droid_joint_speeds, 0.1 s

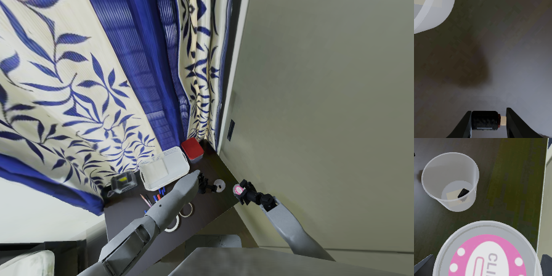R joints 17 -27 20 92 -1 -18 23, 406 -150 124, 51 50 -70, 70 -71 1, 83. L joints 13 21 -47 -70 -50 11 63, 431 84 43, -5 -14 -99, -95 31 0, 28. Torso joints -30. Base. Camera 159 59 1005, 60 0 -80, 0 -100 0

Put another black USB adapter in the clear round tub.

[0.00, 0.00, 0.00, 0.00, 0.00, 0.00, 0.00, 0.15, -0.06, 0.12, 0.14, -0.63, 0.00, 0.58, 0.39, 0.97, 0.000, 0.000, 0.000, 0.00]
